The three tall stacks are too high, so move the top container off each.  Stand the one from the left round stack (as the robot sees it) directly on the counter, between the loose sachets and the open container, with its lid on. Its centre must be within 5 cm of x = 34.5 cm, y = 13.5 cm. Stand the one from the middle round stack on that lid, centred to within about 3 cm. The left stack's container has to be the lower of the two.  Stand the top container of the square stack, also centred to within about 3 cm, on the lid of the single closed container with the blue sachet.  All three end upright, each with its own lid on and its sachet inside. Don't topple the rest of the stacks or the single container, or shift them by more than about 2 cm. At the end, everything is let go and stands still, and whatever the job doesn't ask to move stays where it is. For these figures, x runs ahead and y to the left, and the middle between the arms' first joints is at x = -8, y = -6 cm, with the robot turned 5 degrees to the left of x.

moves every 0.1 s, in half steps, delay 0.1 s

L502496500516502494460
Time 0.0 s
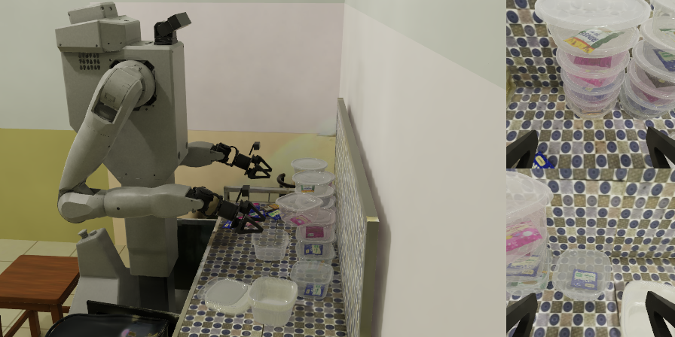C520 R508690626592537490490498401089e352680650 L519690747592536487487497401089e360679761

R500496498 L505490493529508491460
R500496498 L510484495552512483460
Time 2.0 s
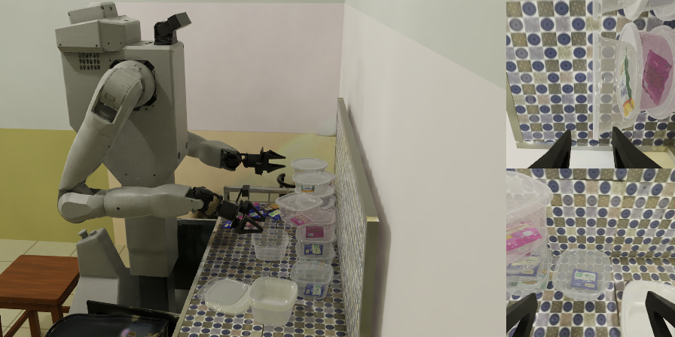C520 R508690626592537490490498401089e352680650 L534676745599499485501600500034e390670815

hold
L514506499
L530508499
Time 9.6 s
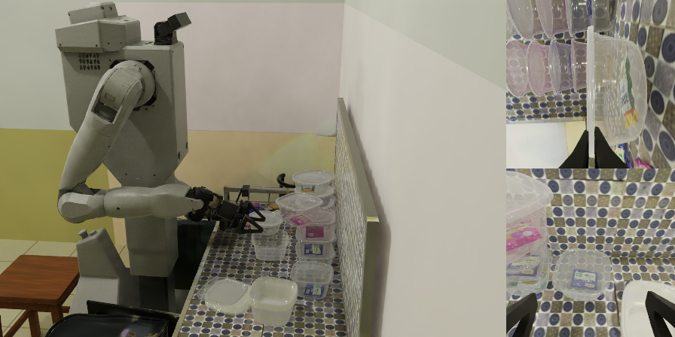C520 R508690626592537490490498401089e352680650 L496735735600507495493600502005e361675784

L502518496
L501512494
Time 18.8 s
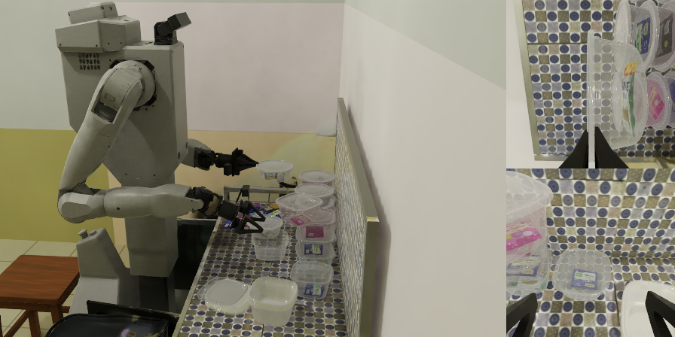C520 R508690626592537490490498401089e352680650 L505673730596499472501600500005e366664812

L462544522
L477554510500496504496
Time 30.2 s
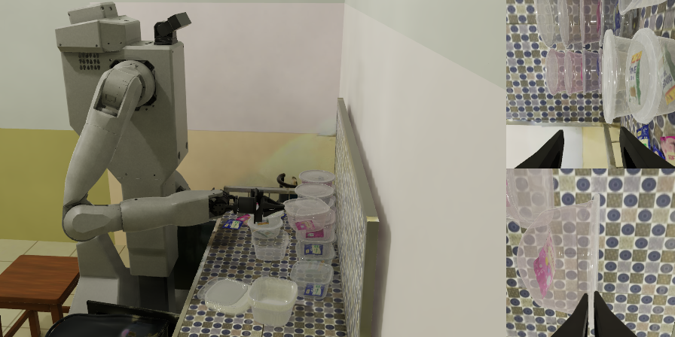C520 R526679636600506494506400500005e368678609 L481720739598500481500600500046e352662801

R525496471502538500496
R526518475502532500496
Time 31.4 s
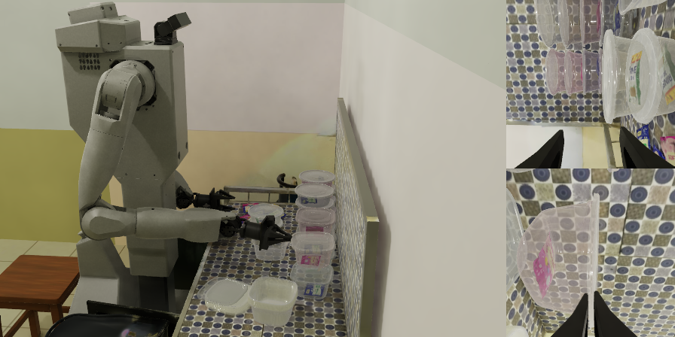C520 R531706628595507468507400499005e374685627 L481720739598500481500600500046e352662801

R502530504
R504528504
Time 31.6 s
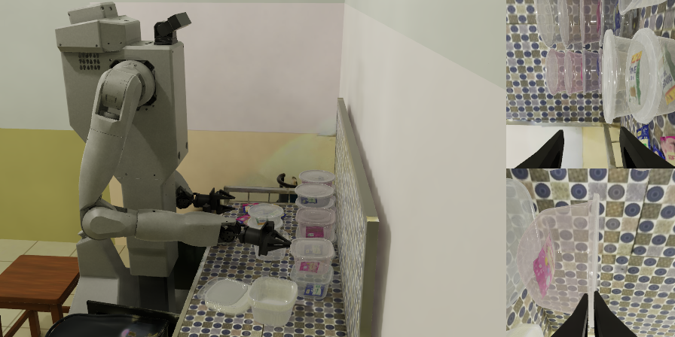C520 R531710628595506468506400499005e375685628 L481720739598500481500600500046e352662801

R502526504
R502518502
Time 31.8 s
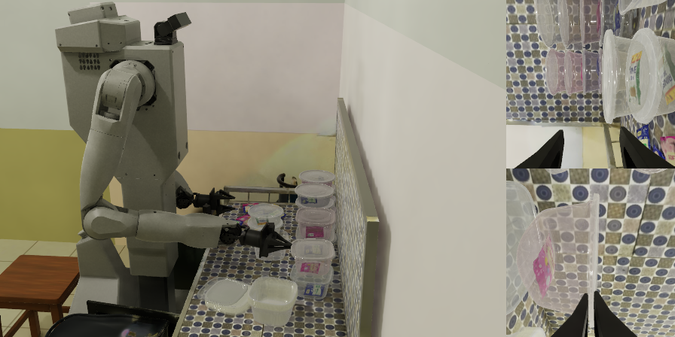C520 R532712628595506468506400499005e375686629 L481720739598500481500600500046e352662801

R502510504
R502510504
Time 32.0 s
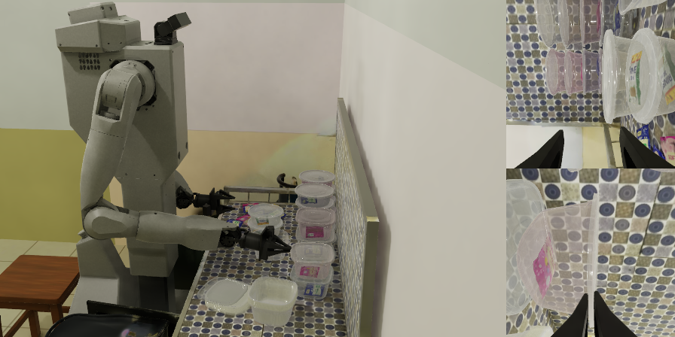C520 R531715627594507468507400499005e376686629 L481720739598500481500600500046e352662801

R502512504
R504512504
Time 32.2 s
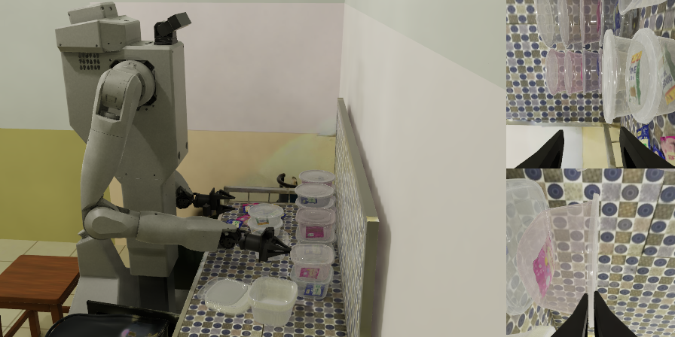C520 R531715628595506468506400499005e376686630 L481720739598500481500600500046e352662801

R504508504
R502508504
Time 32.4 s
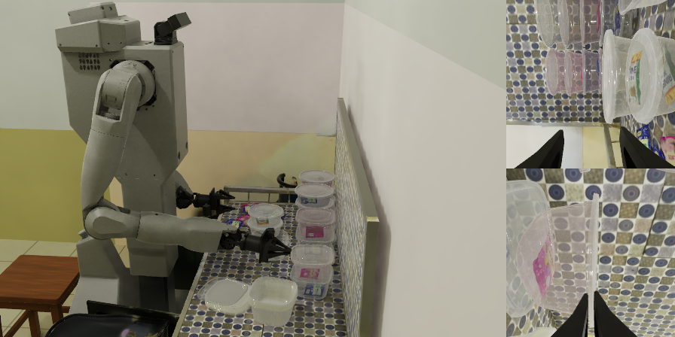C520 R532717628595506468506400499005e376686630 L481720739598500481500600500046e352662801

R502506504
R502504504
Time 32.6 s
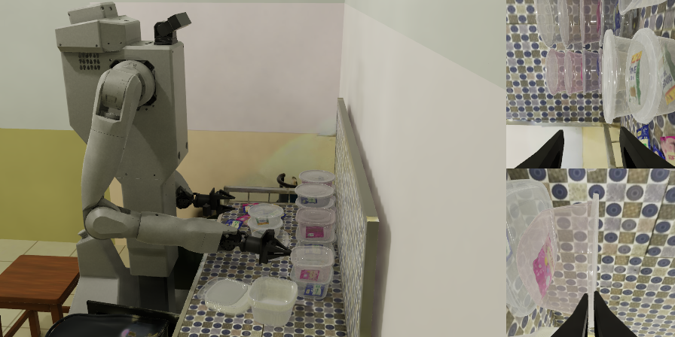C520 R532717628595506468506400499005e376686630 L481720739598500481500600500046e352662801

R502502504
R502500504
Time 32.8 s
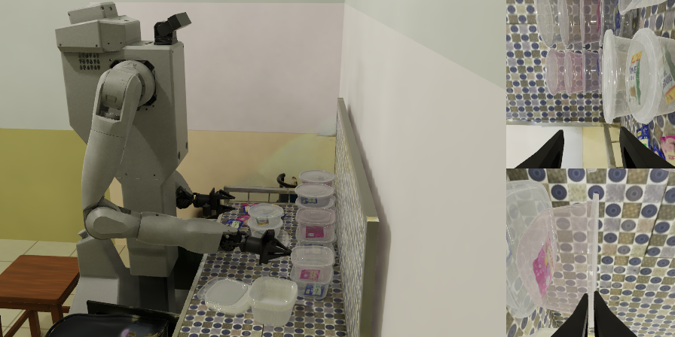C520 R532717628595506468506400499005e376686631 L481720739598500481500600500046e352662801

R500502504
R500502504
R500500504
R500500504
R500502504
R500502504
R502500504
R500500504
R500502504
R502502504
R500502504
R500500504
R500502504
R500500504
R500502504
R500502504
R500502504
R500500504
R500500504
R500502504
R500502504
hold
R500500504500498500540
R500502504500498500540
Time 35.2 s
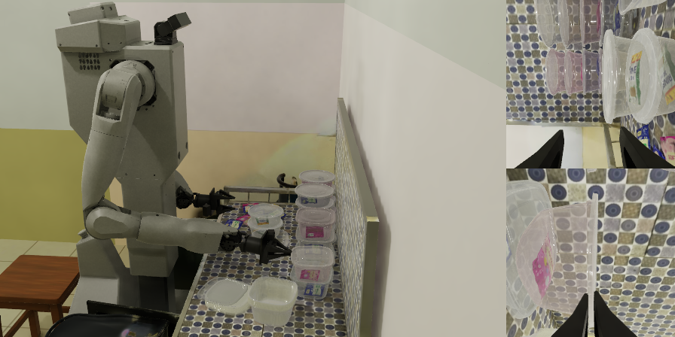C520 R532717628595506469506400499013e377686631 L481720739598500481500600500046e352662801

R500500502500500500532
R500500500500500500512
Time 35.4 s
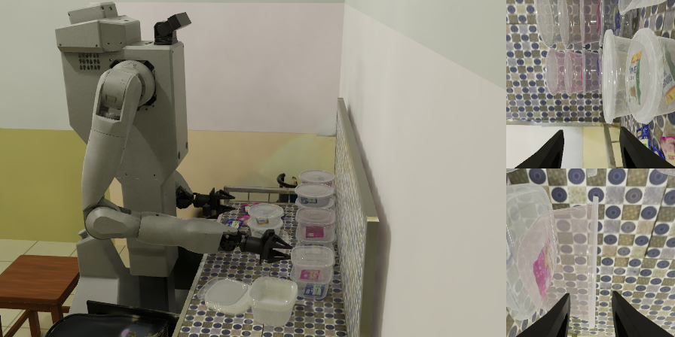C520 R532718628595506469506400499043e377686631 L481720739598500481500600500046e352662801

hold
hold
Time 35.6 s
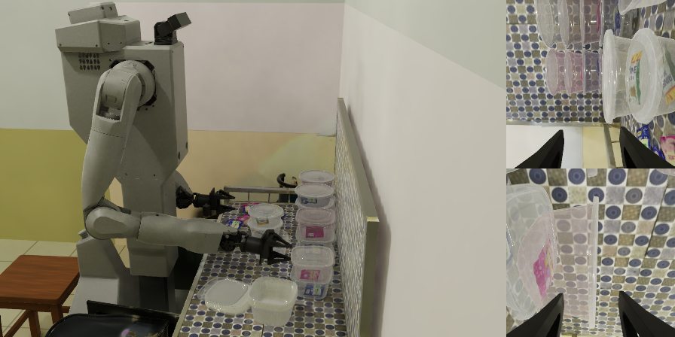C520 R532718628595506469506400499045e377686631 L481720739598500481500600500046e352662801

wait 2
R494502501
R488504503
R473504509
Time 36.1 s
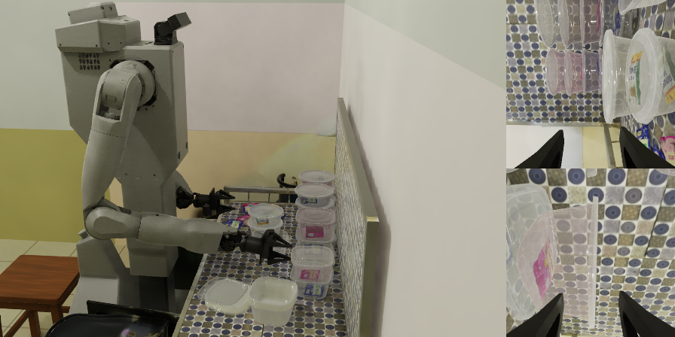C520 R532717628595505469505400499045e376686631 L481720739598500481500600500046e352662801

R463504512
R451500517
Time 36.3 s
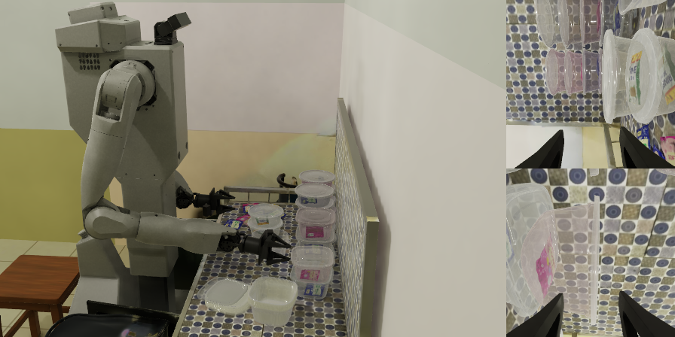C520 R530718629595506469505400499045e375686631 L481720739598500481500600500046e352662801

R453492515
R461490510
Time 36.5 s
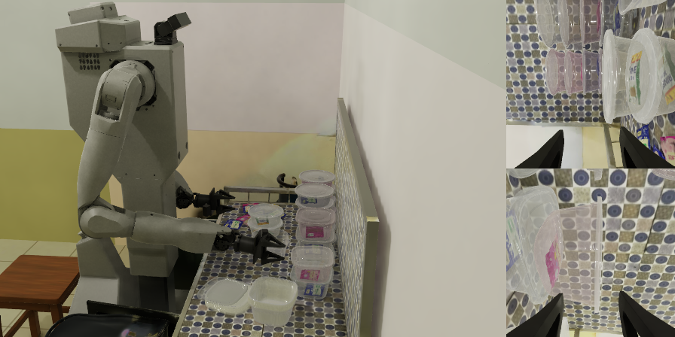C520 R525718631595506469506400498045e371685631 L481720739598500481500600500046e352662801

R472494505
R472478505
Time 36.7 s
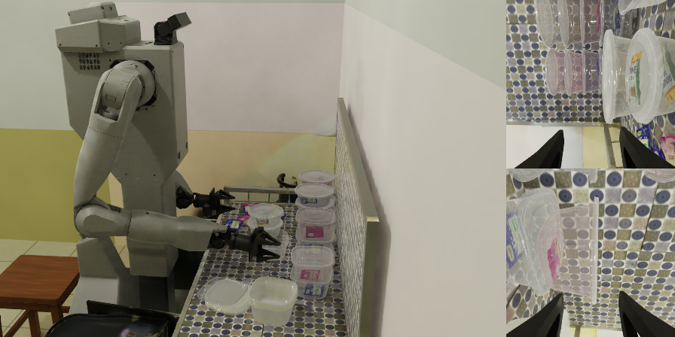C520 R521718632595507469506400497045e367684631 L481720739598500481500600500046e352662801

R469460507
R477470506
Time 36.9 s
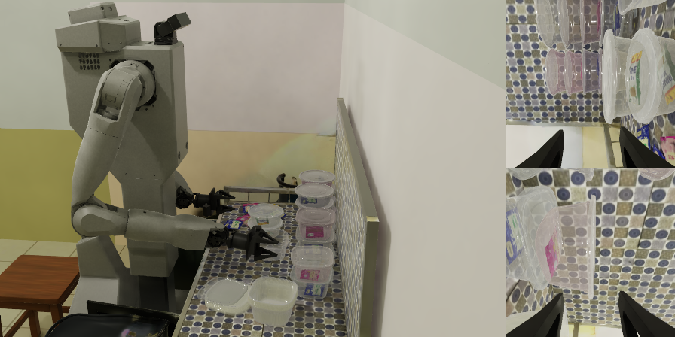C520 R520715633595506469506400497045e365683631 L481720739598500481500600500046e352662801

R488492501
R496504498
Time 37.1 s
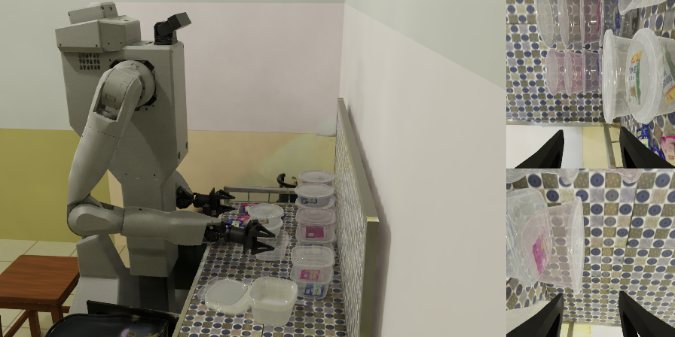C520 R518711634595505469505400497045e363683630 L481720739598500481500600500046e352662801

R498502498
hold
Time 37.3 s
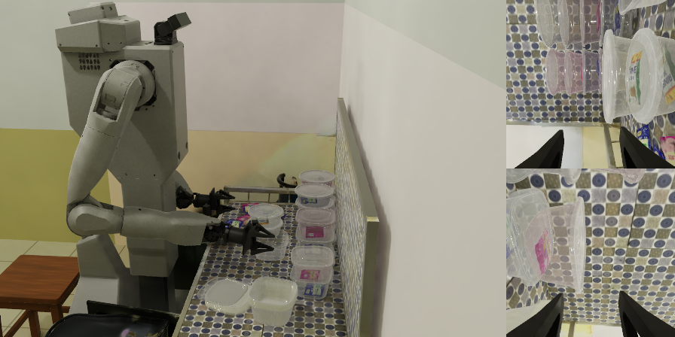C520 R517711634595506469505400497045e362682630 L481720739598500481500600500046e352662801

hold
hold
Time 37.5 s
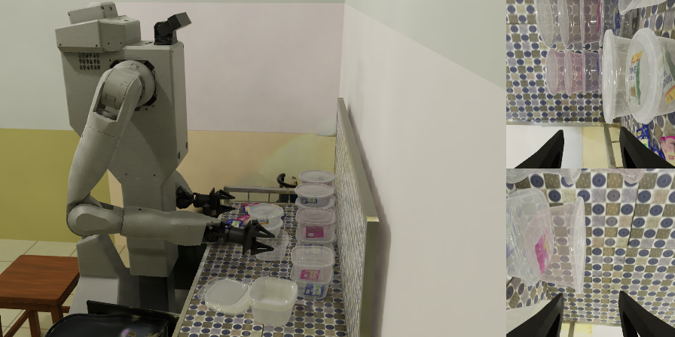C520 R517711634595506469505400497045e362682630 L481720739598500481500600500046e352662801

hold
hold
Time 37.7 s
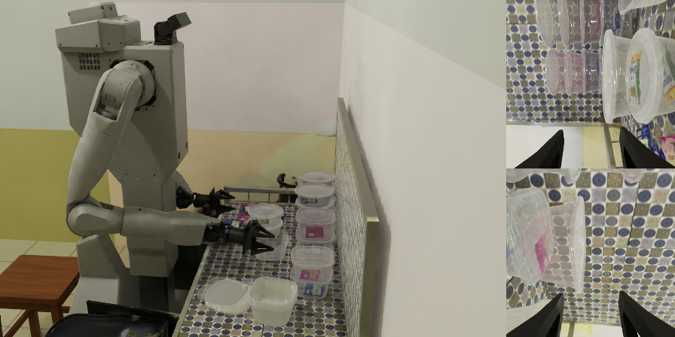C520 R517711634595505469505400498045e362682630 L481720739598500481500600500046e352662801

hold
hold
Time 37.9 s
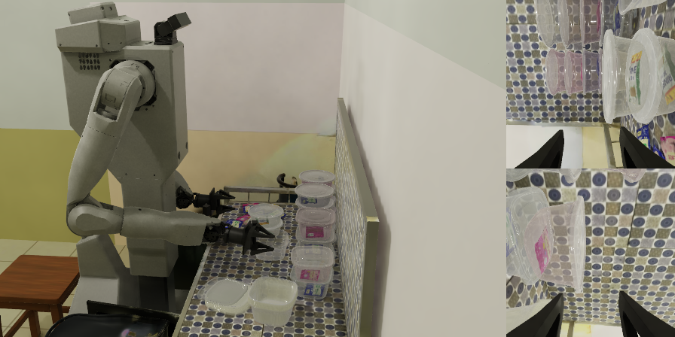C520 R517711633595505469505400498045e362682630 L481720739598500481500600500046e352662801

hold
hold
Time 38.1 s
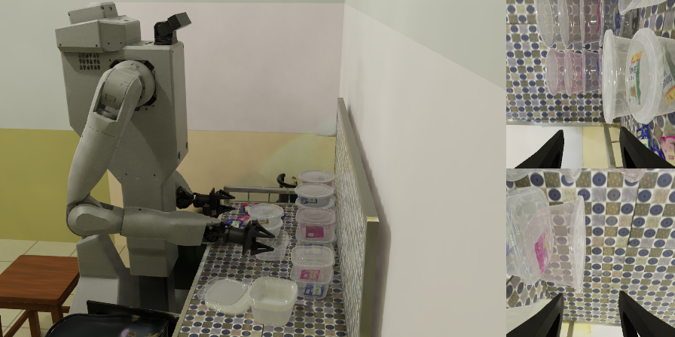C520 R517711633595505469505400498045e362682630 L481720739598500481500600500046e352662801

hold
hold
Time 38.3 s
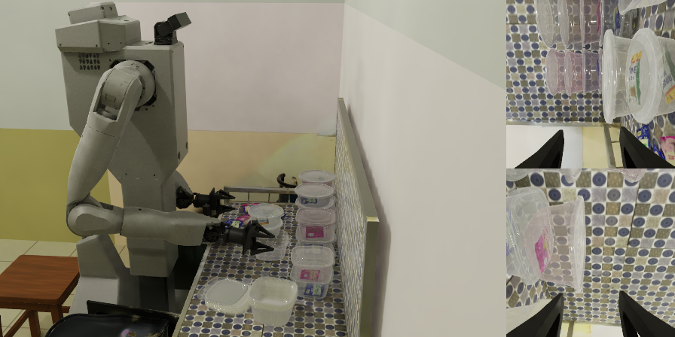C520 R517711633595505469505400498045e362682630 L481720739598500481500600500046e352662801

done
